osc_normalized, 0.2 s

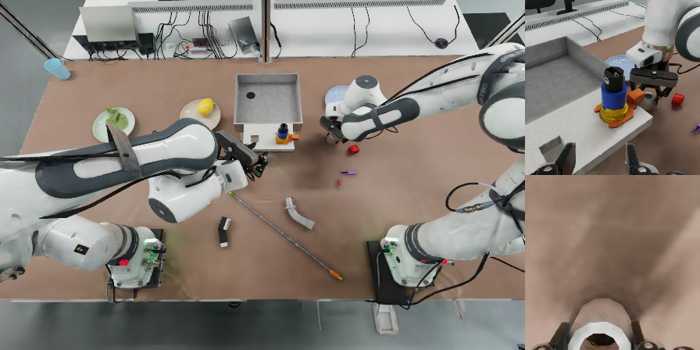R 474 -309 26, 0 1 -100, 77 64 0, 50. L 259 33 318, 66 -54 -53, -63 -78 0, 42. Camera -54 20 937, 35 1 -94, -1 -100 -1

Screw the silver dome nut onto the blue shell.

[-0.014, -0.010, 0.202, -0.001, -0.001, 0.036, 0.75, 0.000, 0.000, 0.000, 0.000, 0.000, 0.000, 0.00]
